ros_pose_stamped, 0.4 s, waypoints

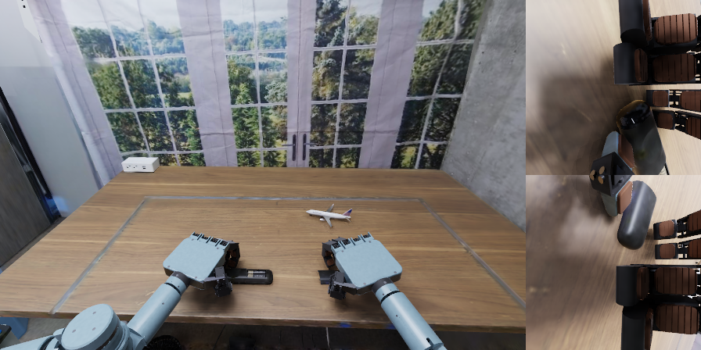R 483 -179 12, 17 1 -99, -98 14 -16, 50, tips -75 -73 109, -84 -132 118, -62 -146 116, -14 -82 62, 5 -92 53. L 483 96 8, 8 -12 -99, 100 -2 8, 39, tips -73 78 105, -80 134 114, -52 134 110, -12 82 61, 8 92 53. Base. Camera 50 0 526, 88 1 -47, 1 -100 0
right_pose: {position: {x: 0.4830, y: -0.1794, z: 0.0123}, orientation: {x: -0.653, y: 0.753, z: -0.052, w: 0.066}}
right_gripper: {position: 0.0503}
right_thumb: {thumb_x: -0.0754, thumb_y: -0.0727, thumb_z: 0.1092}
right_index: {index_x: -0.0835, index_y: -0.1315, index_z: 0.1178}
right_middle: {middle_x: -0.0620, middle_y: -0.1464, middle_z: 0.1157}
right_ring: {ring_x: -0.0141, ring_y: -0.0816, ring_z: 0.0617}
right_little: {little_x: 0.0055, little_y: -0.0918, little_z: 0.0528}
left_pose: {position: {x: 0.4833, y: 0.0964, z: 0.0085}, orientation: {x: 0.712, y: 0.698, z: -0.015, w: 0.071}}
left_gripper: {position: 0.0389}
left_thumb: {thumb_x: -0.0731, thumb_y: 0.0780, thumb_z: 0.1046}
left_index: {index_x: -0.0798, index_y: 0.1335, index_z: 0.1142}
left_middle: {middle_x: -0.0523, middle_y: 0.1337, middle_z: 0.1103}
left_ring: {ring_x: -0.0120, ring_y: 0.0824, ring_z: 0.0612}
left_little: {little_x: 0.0082, little_y: 0.0917, little_z: 0.0526}
base: {forward: 0.0000, left: 0.0000, turn_left: 0.000}

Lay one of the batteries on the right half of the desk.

right_pose: {position: {x: 0.4873, y: -0.1536, z: 0.0479}, orientation: {x: -0.653, y: 0.752, z: -0.049, w: 0.072}}
right_gripper: {position: 0.0768}
right_thumb: {thumb_x: -0.0759, thumb_y: -0.0657, thumb_z: 0.1142}
right_index: {index_x: -0.0899, index_y: -0.1442, index_z: 0.1190}
right_middle: {middle_x: -0.0683, middle_y: -0.1597, middle_z: 0.1160}
right_ring: {ring_x: -0.0141, ring_y: -0.0816, ring_z: 0.0616}
right_little: {little_x: 0.0055, little_y: -0.0918, little_z: 0.0527}
left_pose: {position: {x: 0.4847, y: 0.0987, z: 0.0084}, orientation: {x: 0.709, y: 0.702, z: -0.013, w: 0.067}}
left_gripper: {position: 0.0042}
left_thumb: {thumb_x: -0.0732, thumb_y: 0.0780, thumb_z: 0.1046}
left_index: {index_x: -0.0796, index_y: 0.1330, index_z: 0.1141}
left_middle: {middle_x: -0.0522, middle_y: 0.1335, middle_z: 0.1102}
left_ring: {ring_x: -0.0120, ring_y: 0.0822, ring_z: 0.0610}
left_little: {little_x: 0.0082, little_y: 0.0918, little_z: 0.0528}
base: {forward: 0.0000, left: -0.0001, turn_left: 0.000}
